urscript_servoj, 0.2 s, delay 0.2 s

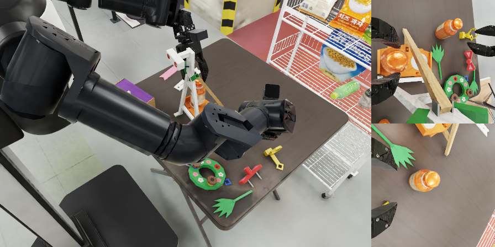R joints -50 -42 66 -57 -37 32 32, 580 -308 -41, 37 34 -87, 67 -74 0, 61. L joints -65 16 -82 -54 17 19 -59, 527 -21 28, -7 -50 -86, -99 14 0, 53. Camera -38 -644 820, 39 49 -78, 78 -63 0
servoj([-0.8795, -0.7267, 1.1508, -0.9951, -0.6453, 0.5602, 0.5671]) # right
rq_move(88) # right
servoj([-1.1293, 0.2734, -1.4272, -0.9438, 0.2945, 0.3387, -1.0356]) # left
rq_move(109) # left

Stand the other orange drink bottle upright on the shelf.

servoj([-0.7783, -0.7786, 1.0107, -1.2356, -0.8413, 0.6698, 0.2640]) # right
rq_move(87) # right
servoj([-1.1619, 0.3656, -1.4173, -1.0914, 0.3139, 0.4108, -1.0579]) # left
rq_move(101) # left
